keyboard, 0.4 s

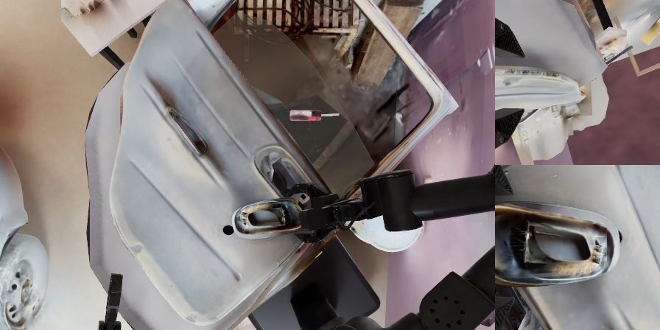R 119 1146 -74, -58 81 -9, -18 -2 98, 103. L -342 1107 -237, 8 18 98, 35 -93 14, 59. Camera 1321, 0 100 5, 100 0 0

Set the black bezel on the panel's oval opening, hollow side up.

R> a30 f6 s6
